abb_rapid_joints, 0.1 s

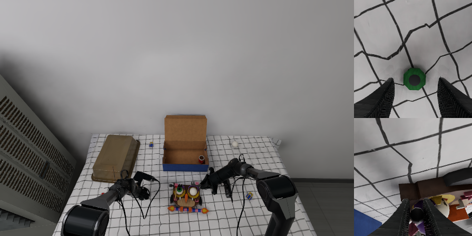R joints 13 110 -54 54 51 69, 280 -91 45, -10 63 -77, -98 5 18, 14. L joints -9 87 -30 -13 25 21, 240 246 32, 19 -7 -98, -32 -95 1, 45. Camera -67 48 936, 69 1 -73, 1 -100 0
T_ROB_R: MoveAbsJ [13.4,110.4,-54.4,54.0,50.7,68.5], vmax, fine, tool0;
T_ROB_R: g_MoveTo 13.5;
T_ROB_L: MoveAbsJ [-8.9,87.5,-30.0,-13.2,24.7,20.8], vmax, fine, tool0;
T_ROB_L: g_MoveTo 44.9;

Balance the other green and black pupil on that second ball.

T_ROB_R: g_MoveTo 8.2;
T_ROB_L: MoveAbsJ [-8.1,89.8,-29.6,-16.1,21.7,26.9], vmax, fine, tool0;
T_ROB_L: g_MoveTo 44.1;
